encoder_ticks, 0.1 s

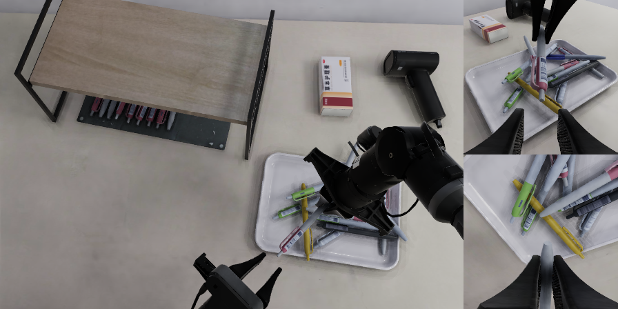R joints 18 102 -67 18 59 50, 300 -145 126, -1 28 -96, -65 -73 -21, 10. L joints -80 108 -30 -44 -54 11, 192 -48 121, 70 -62 -36, -66 -75 0, 26. Camera 81 0 877, 37 2 -93, 5 -100 0
2252,3207,1281,2249,2719,2616,10,1137,3272,1704,1548,1433,2174,26

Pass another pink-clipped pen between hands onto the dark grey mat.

2252,3207,1280,2249,2719,2616,0,1152,3278,1686,1560,1445,2180,27
